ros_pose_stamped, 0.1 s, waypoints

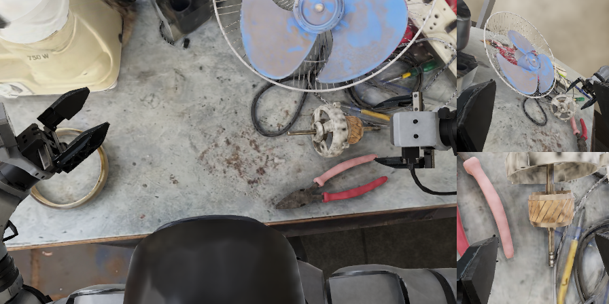R 221 -264 73, 18 56 -81, 98 -4 19, 80. L 253 167 205, 58 -80 12, -74 -47 48, 80. Camera 96 0 657, 19 -2 -98, -8 -100 0
right_pose: {position: {x: 0.2209, y: -0.2644, z: 0.0727}, orientation: {x: -0.665, y: -0.679, z: -0.276, w: 0.141}}
right_gripper: {position: 0.0798}
left_pose: {position: {x: 0.2531, y: 0.1665, z: 0.2054}, orientation: {x: 0.648, y: -0.145, z: 0.560, w: 0.495}}
left_gripper: {position: 0.0798}

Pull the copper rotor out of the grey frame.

right_pose: {position: {x: 0.2232, y: -0.2612, z: 0.0774}, orientation: {x: -0.659, y: -0.683, z: -0.283, w: 0.138}}
left_pose: {position: {x: 0.2507, y: 0.1615, z: 0.2070}, orientation: {x: 0.644, y: -0.154, z: 0.559, w: 0.499}}
